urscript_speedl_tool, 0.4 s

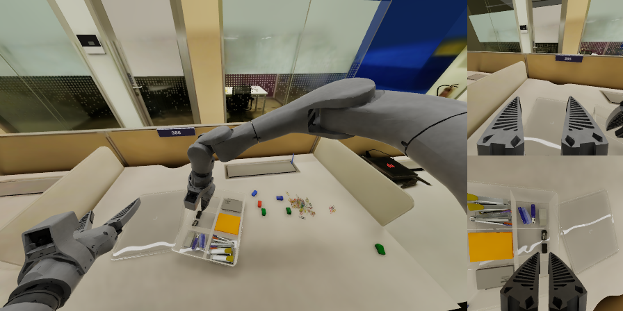R -154 548 318, -20 98 3, -96 -20 20, 23. L -385 397 228, -33 39 86, 93 0 36, 119. Base. Camera 631, 0 62 78, 100 0 0

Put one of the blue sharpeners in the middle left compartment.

speedl(in_tool([-0.060, -0.108, -0.071, 0.07, -0.02, 0.49]), a=5) # right
rq_move(184) # right
speedl(in_tool([0.000, 0.000, 0.000, 0.00, 0.00, 0.00]), a=5) # left
rq_move(2) # left
set_base([0.000, 0.000, 0.000])
